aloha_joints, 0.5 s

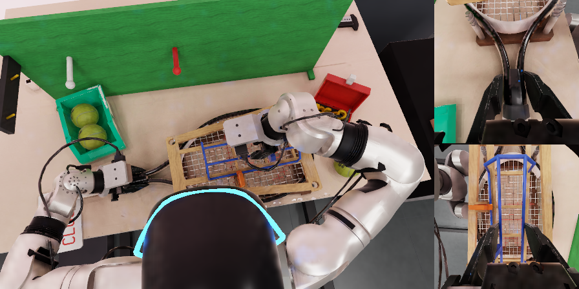R joints -81 -72 55 -32 33 61 71, 227 -97 135, -3 33 -94, 100 9 0, 43. L joints -7 73 -21 -1 -28 -10 -60, 208 165 28, 12 -76 -64, -99 -9 -8, 32. Camera 59 -4 692, 31 -4 -95, -11 -99 0
[-0.128, 1.273, -0.373, -0.017, -0.490, -0.176, -1.055, 0.39, -1.416, -1.264, 0.959, -0.551, 0.576, 1.063, 1.236, 0.52]

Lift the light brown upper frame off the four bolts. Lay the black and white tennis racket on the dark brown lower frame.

[-0.197, 1.260, -0.416, 0.006, -0.500, -0.091, -1.120, 0.00, -1.417, -1.264, 0.959, -0.551, 0.576, 1.063, 1.236, 0.00]
